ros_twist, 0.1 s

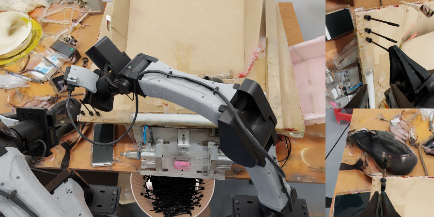R 238 261 232, -3 76 -65, 100 7 4, 3. L 140 282 293, 66 -13 -74, 75 3 67, 23. Camera -81 -4 778, 48 7 -87, 7 -100 -4

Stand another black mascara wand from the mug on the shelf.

right_twist: {linear: {x: 0.000, y: 0.000, z: 0.000}, angular: {x: 0.00, y: 0.00, z: 0.00}}
right_gripper: {position: 0.000}
left_twist: {linear: {x: 0.000, y: 0.000, z: -0.003}, angular: {x: 0.00, y: 0.00, z: 0.00}}
left_gripper: {position: 0.023}
